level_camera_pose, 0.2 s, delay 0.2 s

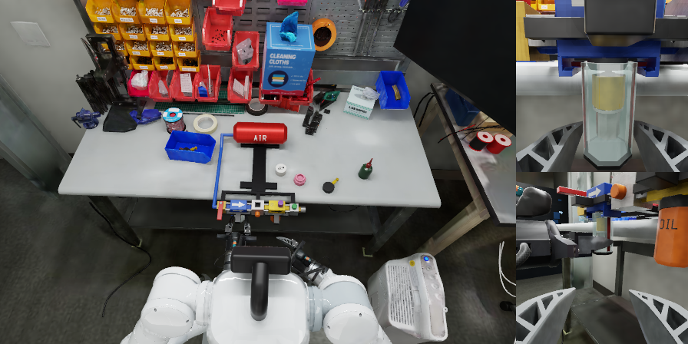R 76 1137 439, -80 0 60, 60 0 80, 44. L -63 1113 544, 4 0 100, 100 0 -4, 39. Camera 1061, 1 83 56, 100 -1 0
R519784360420500560560500580044 L484778386504500600600500496039

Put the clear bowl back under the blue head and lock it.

R522783359419504559559500581068 L484778386504500600600499496070
